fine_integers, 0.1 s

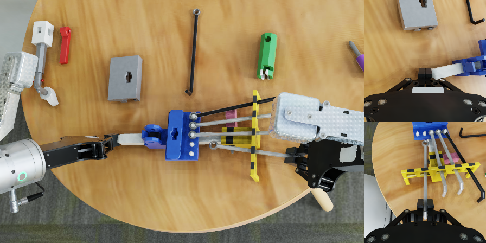R 469 -137 32, 8 72 -69, 99 -10 1, 4. L 491 135 16, 42 -40 -81, -16 -92 37, 0. Camera 309 -208 715, 28 31 -91, 10 -95 -29
46945,-13743,3179,-18488,-16736,-7910,432,49082,13513,1617,26579,-935,6367,0

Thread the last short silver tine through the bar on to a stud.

46945,-13155,3065,-18386,-16636,-8008,0,49076,13507,1617,26580,-943,6352,0
